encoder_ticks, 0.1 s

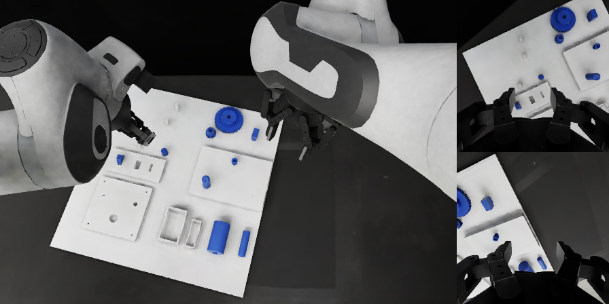R joints 12 25 -3 -108 15 114 -7, 538 -114 126, -34 18 -93, -60 -80 6, 60. L joints -2 9 -6 -134 -14 154 0, 561 160 155, 19 -15 -97, -65 -76 -1, 47. Camera 236 -2 822, 38 -1 -93, -1 -100 0
2179,2335,2018,824,2223,3344,1968,60,2026,2151,1975,528,1885,3803,2044,47

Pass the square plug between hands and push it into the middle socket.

2161,2534,2048,1080,2220,3228,1878,60,2033,2125,1968,498,1851,3809,2076,47
